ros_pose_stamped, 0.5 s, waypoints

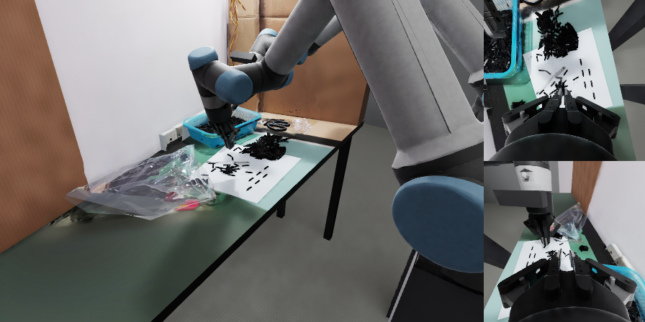R 710 46 198, 0 77 -64, 100 0 0, 19. L 636 154 117, -2 -30 -95, -98 17 -3, 5. Camera 87 813 549, 52 -69 -50, -80 -60 0
right_pose: {position: {x: 0.7104, y: 0.0464, z: 0.1976}, orientation: {x: -0.642, y: -0.638, z: -0.300, w: 0.301}}
right_gripper: {position: 0.0192}
left_pose: {position: {x: 0.6356, y: 0.1538, z: 0.1170}, orientation: {x: 0.634, y: -0.758, z: 0.110, w: 0.108}}
left_gripper: {position: 0.0049}

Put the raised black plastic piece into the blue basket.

right_pose: {position: {x: 0.7105, y: 0.0466, z: 0.1979}, orientation: {x: -0.642, y: -0.638, z: -0.300, w: 0.301}}
left_pose: {position: {x: 0.7088, y: 0.1087, z: 0.1835}, orientation: {x: 0.680, y: -0.676, z: 0.201, w: 0.202}}
left_gripper: {position: 0.0000}
